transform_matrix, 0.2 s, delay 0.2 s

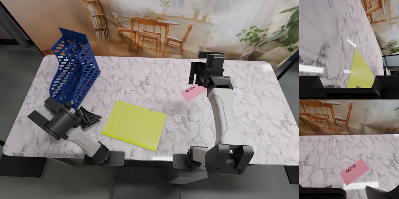R 341 -231 235, 76 -3 -65, -3 -100 0, 74. L 200 285 35, 68 -59 -44, 10 -52 85, 34. Camera -150 -1 894, 49 1 -87, 4 -100 1
right matrix: 0.651 -0.032 0.759 0.341 -0.019 -0.999 -0.025 -0.231 0.759 0.002 -0.651 0.235; gripper: 0.074
left matrix: 0.727 0.100 0.679 0.200 0.620 -0.520 -0.587 0.285 0.295 0.848 -0.440 0.035; gripper: 0.034

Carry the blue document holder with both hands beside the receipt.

right matrix: 0.646 -0.027 0.763 0.342 -0.016 -1.000 -0.021 -0.221 0.763 0.001 -0.646 0.234
left matrix: 0.728 0.104 0.678 0.200 0.620 -0.522 -0.586 0.287 0.293 0.847 -0.444 0.045
